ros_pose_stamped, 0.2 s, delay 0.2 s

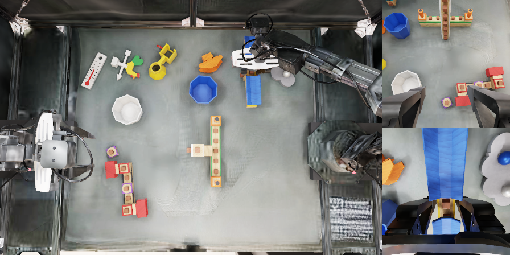R 253 -185 54, 1 0 -100, 1 -100 0, 31. L -6 236 270, 0 -58 -81, -100 0 0, 55. Camera -8 10 864, 10 -1 -100, 1 -100 1
right_pose: {position: {x: 0.2528, y: -0.1854, z: 0.0543}, orientation: {x: 1.000, y: 0.006, z: 0.004, w: 0.001}}
right_gripper: {position: 0.0313}
left_pose: {position: {x: -0.0057, y: 0.2363, z: 0.2699}, orientation: {x: 0.674, y: -0.673, z: 0.216, w: 0.214}}
left_gripper: {position: 0.0552}

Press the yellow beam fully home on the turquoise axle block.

right_pose: {position: {x: 0.2514, y: -0.1845, z: 0.0460}, orientation: {x: 1.000, y: 0.002, z: 0.005, w: 0.001}}
right_gripper: {position: 0.0179}
left_pose: {position: {x: -0.0059, y: 0.2364, z: 0.2698}, orientation: {x: 0.674, y: -0.673, z: 0.216, w: 0.214}}
